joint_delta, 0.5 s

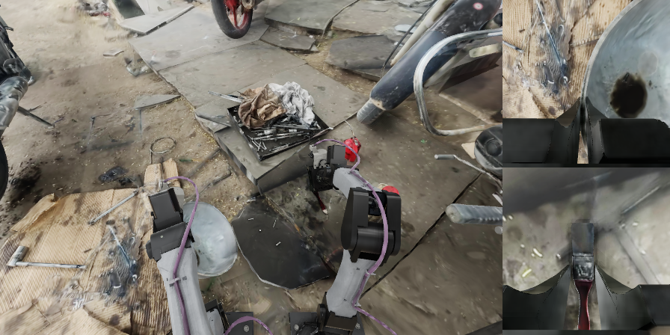R joints -9 114 79 -22 -12 -17, 463 -209 17, 56 13 -82, 21 -98 -1, 30. L joints 24 58 50 -41 -15 20, 212 314 133, 47 49 -73, 27 -87 -41, 4. Camera -53 64 763, 64 -2 -77, -2 -100 1

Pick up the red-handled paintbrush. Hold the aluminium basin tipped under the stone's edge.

R509497497497514518514 L503492508493453502496
